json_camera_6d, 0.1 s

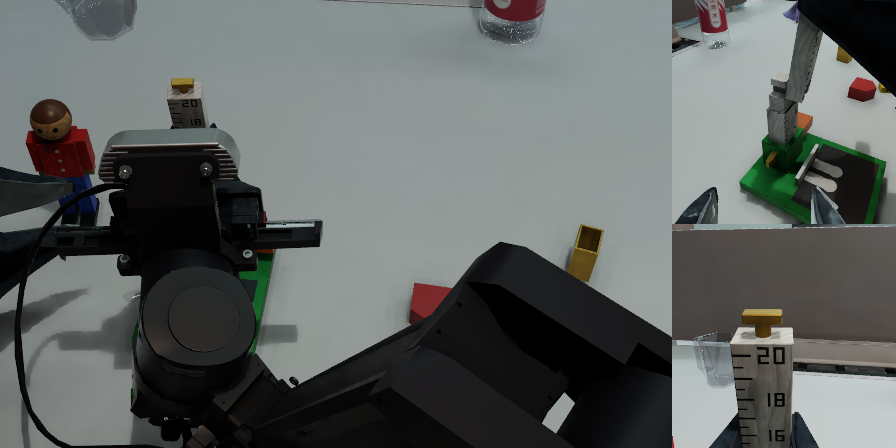R -99 -55 641, -4 -85 52, 100 -3 3, 22. L -204 -9 686, 90 -16 40, 39 71 -58, 44. Camera 623, 0 -63 -77
{"right": {"position": [-0.099, -0.055, 0.641], "rotation": [0.006, -0.523, -0.852, 0.999, -0.032, 0.027], "gripper": 0.022}, "left": {"position": [-0.204, -0.009, 0.686], "rotation": [0.189, -0.683, -0.706, 0.388, 0.712, -0.585], "gripper": 0.044}}

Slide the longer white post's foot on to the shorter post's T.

{"right": {"position": [-0.102, -0.055, 0.643], "rotation": [-0.002, -0.527, -0.850, 0.999, -0.039, 0.022], "gripper": 0.000}, "left": {"position": [-0.204, -0.009, 0.686], "rotation": [0.189, -0.682, -0.707, 0.388, 0.713, -0.584], "gripper": 0.045}}
